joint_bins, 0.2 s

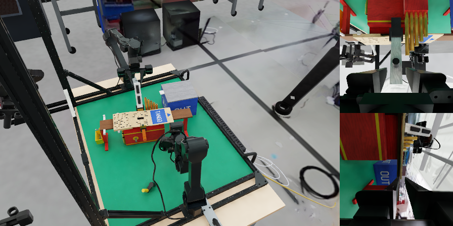R joints -10 100 13 86 3 -90, 77 -87 143, 22 97 0, 0 0 100, 13. L joints 10 42 39 -22 22 10, -15 174 253, -22 -90 -38, 97 -24 0, 36. Camera -272 -810 1052, 29 64 -71, 91 -41 0

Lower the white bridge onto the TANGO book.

128 128 128 128 128 130 41 128 128 128 128 128 128 115
